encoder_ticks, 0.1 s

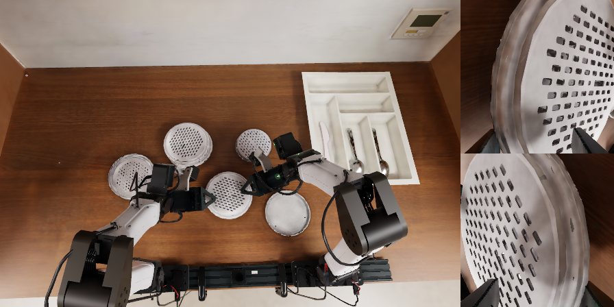R joints 18 104 51 -29 -47 -5, 250 -35 56, -15 72 -68, 37 -60 -71, 47. L joints -11 83 26 -12 43 -16, 221 92 53, 13 -73 -67, -9 -69 72, 42. Camera 35 45 931, 36 -3 -93, -3 -100 2
2257,3228,2623,1716,1519,1996,47,1926,2992,2348,1914,2538,1869,42

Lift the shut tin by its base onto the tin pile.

2256,3208,2643,1710,1452,1992,46,1929,2981,2366,1920,2578,1880,42
